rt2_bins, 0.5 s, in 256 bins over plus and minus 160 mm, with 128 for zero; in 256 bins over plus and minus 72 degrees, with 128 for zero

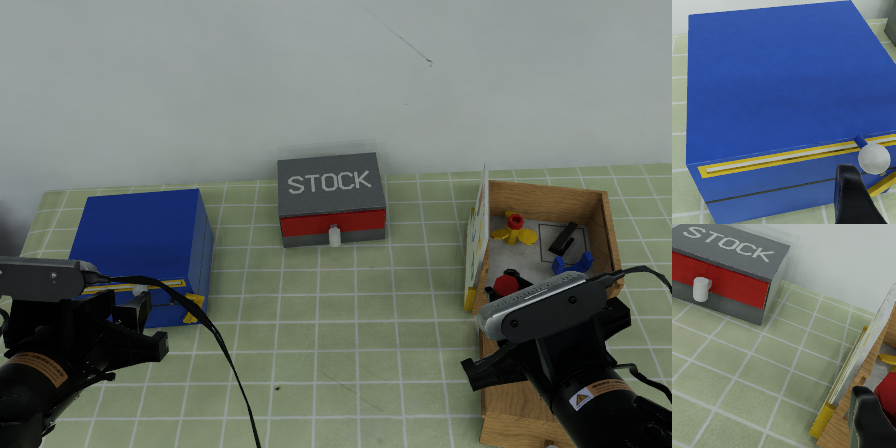R 334 -109 130, 93 19 -32, 27 -93 23, 22. L 345 267 118, 86 -12 -49, -13 -99 1, 32. Camera 24 42 581, 67 2 -74, -1 -100 -4

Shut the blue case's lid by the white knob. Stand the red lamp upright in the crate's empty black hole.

0 184 109 104 142 148 113 212 145 90 135 141 114 136 187
